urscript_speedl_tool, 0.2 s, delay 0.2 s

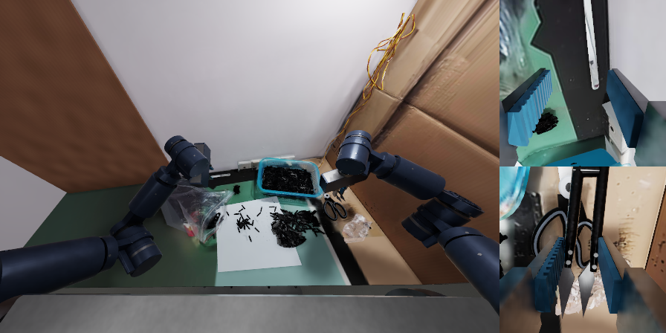R 373 597 333, 25 97 0, 94 -24 23, 24. L -180 596 434, 8 93 37, 0 -37 93, 39. Base. Head 0 52. Camera 703, 0 78 62, 100 0 0

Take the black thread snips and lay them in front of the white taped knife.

speedl(in_tool([-0.003, -0.002, 0.004, 0.00, 0.00, 0.00]), a=5) # right
rq_move(255) # right
speedl(in_tool([0.000, 0.000, 0.000, 0.00, 0.00, 0.00]), a=5) # left
rq_move(145) # left
set_base([0.000, 0.000, 0.00])
set_head([0.00, 0.00])
